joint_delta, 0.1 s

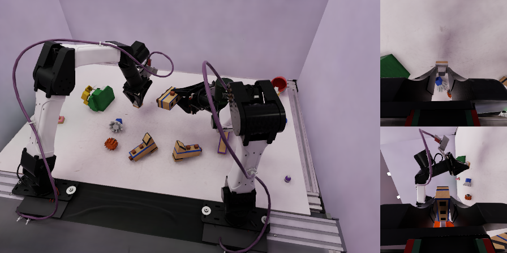R joints 16 93 33 54 -43 90, 330 -66 190, 52 85 -6, -10 -1 -100, 31. L joints -25 125 104 -53 1 0, 416 121 61, 26 -13 -96, -40 -91 1, 31. Camera -346 -219 727, 70 11 -71, 15 -99 0

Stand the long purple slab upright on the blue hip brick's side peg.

R500500500500500500488 L500514473505495507489
